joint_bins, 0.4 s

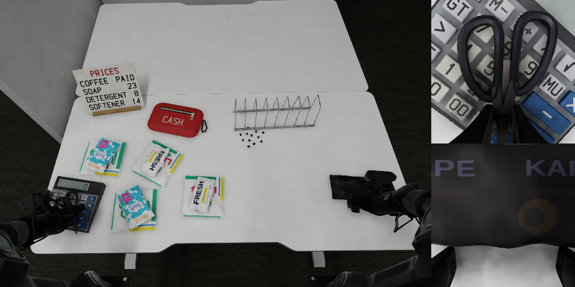R joints -37 104 -39 21 19 -51, 251 -462 13, 23 -1 -97, -9 -100 -1, 84. L joints 48 94 -26 -57 18 72, 210 458 34, 36 6 -93, 47 -87 13, 16. Camera 14 -7 861, 48 2 -88, 0 -100 -2

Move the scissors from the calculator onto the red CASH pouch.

136 134 111 116 137 148 215 128 128 129 126 128 129 0
